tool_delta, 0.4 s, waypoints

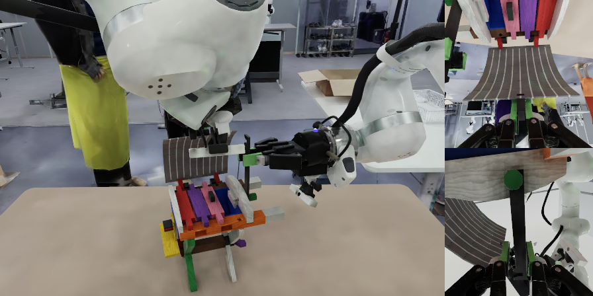R 41 297 570, -97 0 -26, 26 -13 -96, 25. L -49 240 594, -19 73 66, -96 0 -27, 11. Camera 567, -1 44 90, 100 2 0

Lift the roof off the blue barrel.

R504469500499500535499 L500500500500500500489
